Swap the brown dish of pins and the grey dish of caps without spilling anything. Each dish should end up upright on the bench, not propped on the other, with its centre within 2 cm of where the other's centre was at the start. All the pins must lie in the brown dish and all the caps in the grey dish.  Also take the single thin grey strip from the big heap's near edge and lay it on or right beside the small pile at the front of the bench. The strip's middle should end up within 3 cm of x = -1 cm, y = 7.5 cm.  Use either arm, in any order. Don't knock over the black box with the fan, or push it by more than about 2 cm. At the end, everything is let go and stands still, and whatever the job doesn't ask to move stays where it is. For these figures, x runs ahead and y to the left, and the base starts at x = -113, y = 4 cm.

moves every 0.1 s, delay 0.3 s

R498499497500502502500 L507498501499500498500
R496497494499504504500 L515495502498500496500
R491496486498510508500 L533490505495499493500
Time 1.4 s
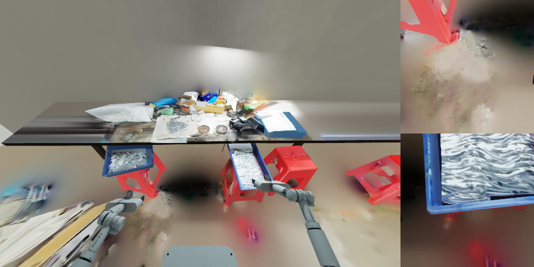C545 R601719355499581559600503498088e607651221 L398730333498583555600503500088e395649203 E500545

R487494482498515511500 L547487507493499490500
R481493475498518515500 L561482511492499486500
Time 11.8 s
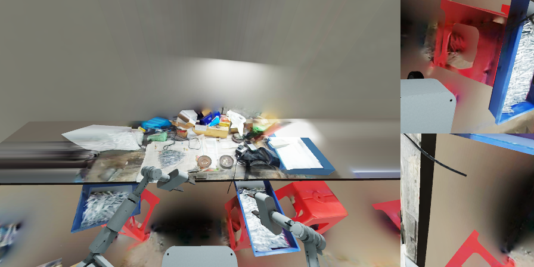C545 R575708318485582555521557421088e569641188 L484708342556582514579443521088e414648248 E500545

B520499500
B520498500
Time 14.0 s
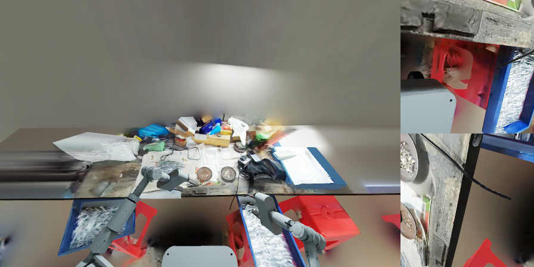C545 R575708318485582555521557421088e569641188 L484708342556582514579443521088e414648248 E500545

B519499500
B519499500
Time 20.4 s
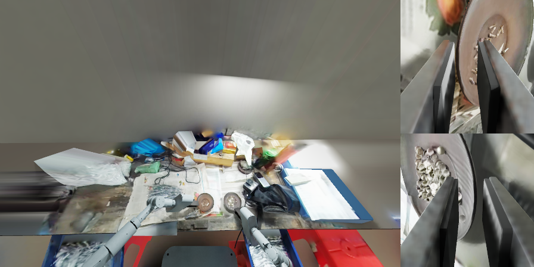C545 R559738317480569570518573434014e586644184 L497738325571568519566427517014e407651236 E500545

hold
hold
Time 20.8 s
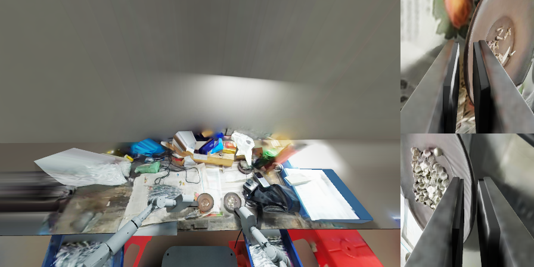C545 R559739318480568570518573434008e587644186 L497739326570568519566427518008e407651238 E500545

R500500500500500500492 L500500500500500500492
R500500499500500500492 L500500500500500500492
Le494500503
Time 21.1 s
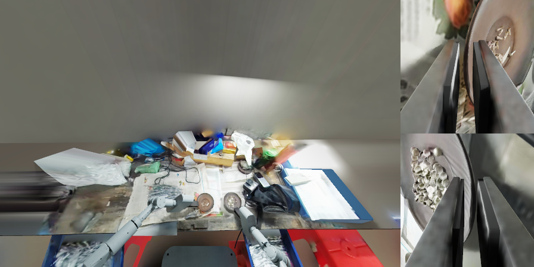C545 R559739318480569570518573434007e587644186 L497739326570568519566427518008e407651238 E500545

Le494500503
hold
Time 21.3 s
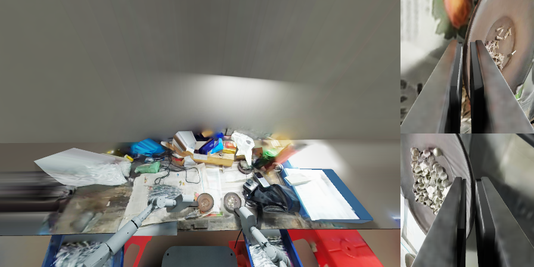C545 R559739318480568570518573434005e587644186 L497739326571568519566427518004e407651238 E500545

hold
hold
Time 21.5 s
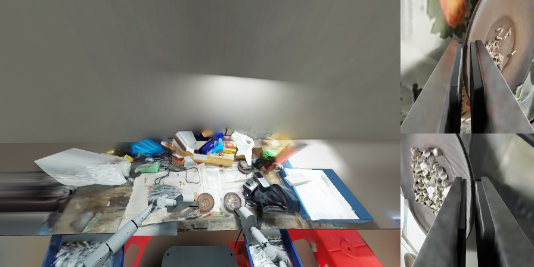C545 R559739318480568570518573434005e587644186 L497739326571568519566427517004e406651238 E500545

hold
R500495501 L500496500
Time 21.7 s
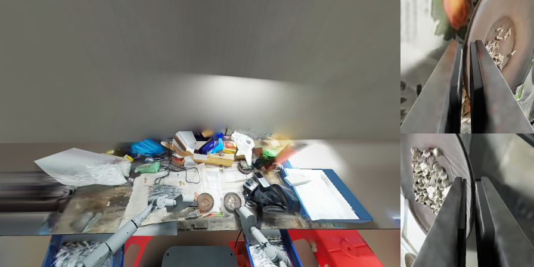C545 R559739318480568570518573434005e587644186 L497739326571568519566427517004e406651238 E500545

R500490500 L499492500
R500479500 L500484499
R500470500 L500477500
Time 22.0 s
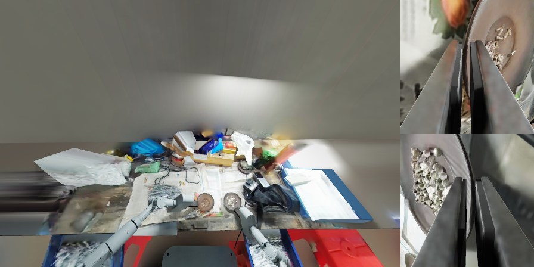C545 R559739318480568570518573434005e587644186 L497739326571568519566427517004e406651238 E500545

R509468496 L500482500
R517470492 L500488500
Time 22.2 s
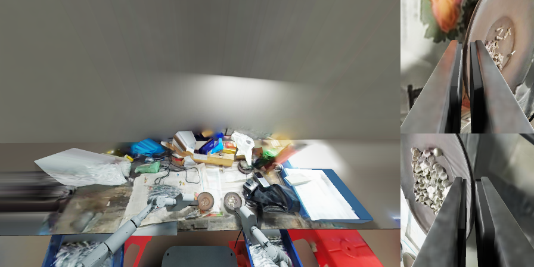C545 R559738318480568570519573434005e586644185 L497737327571568520566427517004e406651238 E500545

R524477489 L500494499e493500502
R528483488 Le493500503
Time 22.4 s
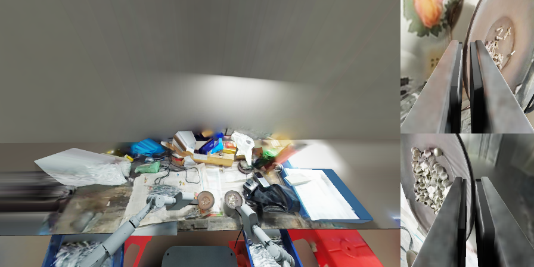C545 R559731318480568570519573434005e582642182 L497732326571568519566427517004e405651236 E500545

R520491490
R513494494
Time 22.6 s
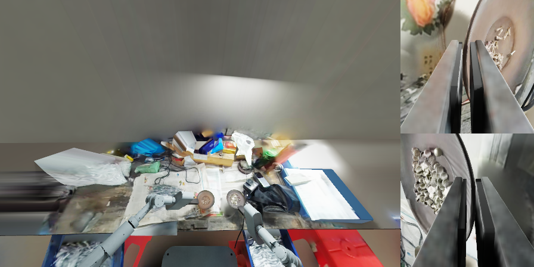C545 R561725316479568570518573434005e581640179 L497730326571568519566427517004e405651236 E500545

R506497498
R502499499
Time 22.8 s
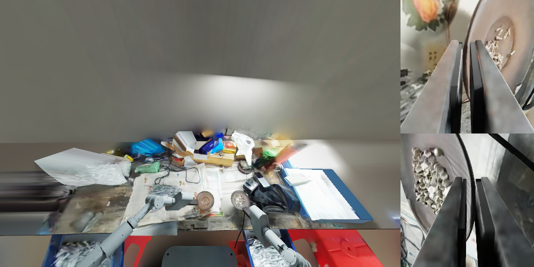C545 R569721313480569570519573434005e585639175 L497730325570568519566427517004e403651236 E500545

hold
hold
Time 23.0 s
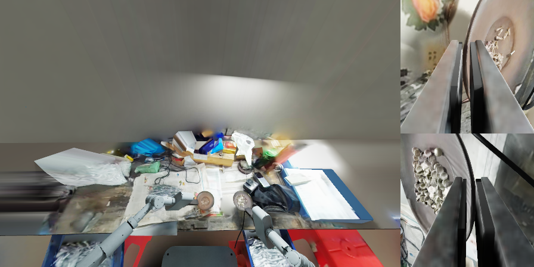C545 R570720312480569570519573434005e587638174 L497730325570568519566427517004e403651236 E500545

hold
hold
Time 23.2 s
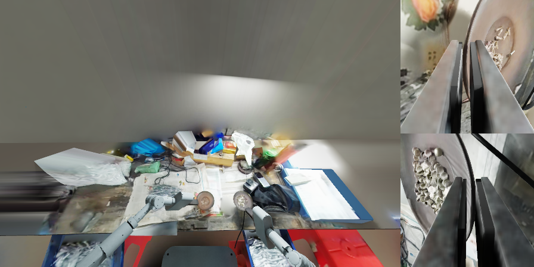C545 R570720312480569570519573434005e587638173 L497730325570568519566427517004e403651236 E500545

L505500501
L510500500
L521500500
L530500501
L542499502
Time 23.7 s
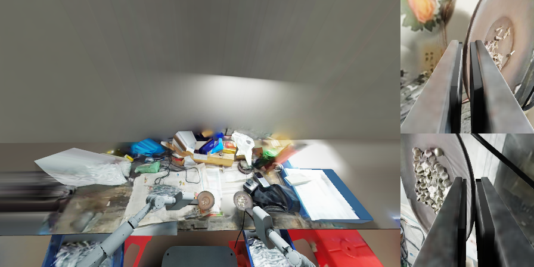C545 R571720312480569570519573434005e587638173 L498730325570568519566427517004e404651236 E500545

L551499501e528495517
L555498501e528493521
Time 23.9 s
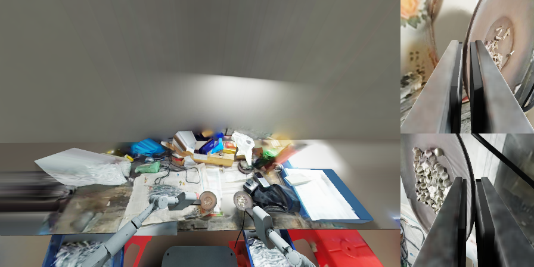C545 R571720312480569570519573434005e587638173 L503730325570568519566427517004e407651237 E500545

L555498501
L551499501
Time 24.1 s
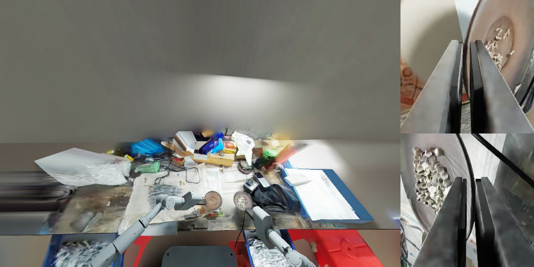C545 R571720312480569570519573434005e587638173 L512731326570568519566427518004e413650239 E500545

L546500501
L533508501e515489528
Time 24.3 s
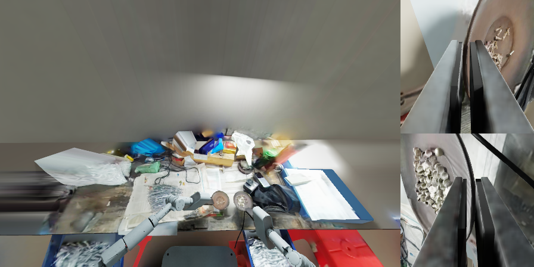C545 R571720312480569570519573434005e587638173 L524731326571568519566427518004e419649243 E500545

L522515501e506489531
L508518500
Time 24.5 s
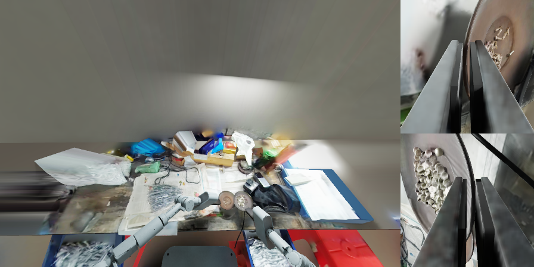C545 R571720312480569570519573434005e587638173 L532731326571568519566427518004e426647245 E500545

L503514501
L501509501
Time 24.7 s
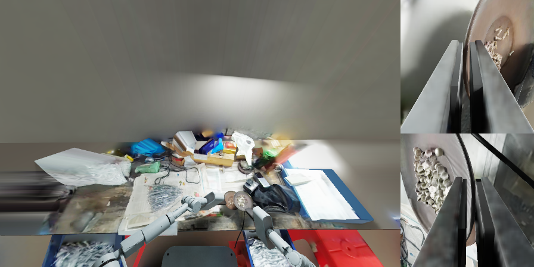C545 R571720312480569570519573434005e587638173 L541731326571567520565426518004e430645250 E500545

L500507501e496495516
L500504500e494497513
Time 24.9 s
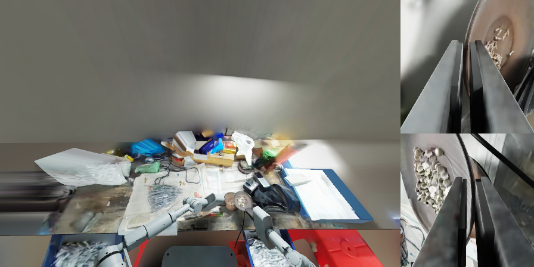C545 R571720312480569570519573434004e587638173 L542737326570568519566427518004e431643255 E500545

L498501502
hold
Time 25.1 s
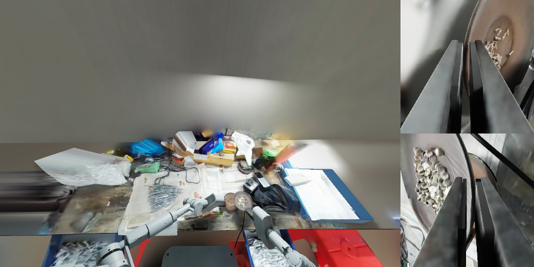C545 R571720312480569570519573434004e587638173 L541739326570568519566427518004e432642256 E500545

hold
hold
